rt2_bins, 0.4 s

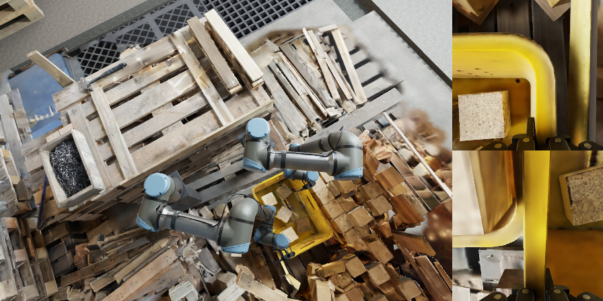R -260 -482 -415, 18 -1 -98, 5 100 0, 10. L -610 -122 -403, -25 2 -97, 5 100 1, 10. Camera -332 -16 1306, 27 -6 -96, -48 -87 -8

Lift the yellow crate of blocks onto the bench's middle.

0 128 130 145 128 128 128 255 127 130 146 128 128 128 255
